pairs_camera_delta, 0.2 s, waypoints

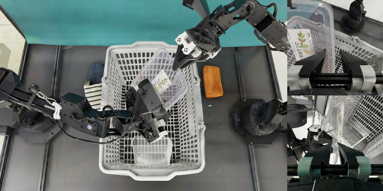R 95 -81 591, -61 56 56, 64 -7 76, 9. L 61 37 632, 74 -15 66, 45 84 -31, 31. Camera 953, 0 -35 -94

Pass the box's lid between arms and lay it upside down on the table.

R: position x=+0 y=+0 z=+0 rotation rx=-0.1 ry=+0.1 rz=+0.0 grip=-9 | L: position x=+10 y=+0 z=+4 rotation rx=+0.0 ry=+0.3 rz=+0.3 grip=+1
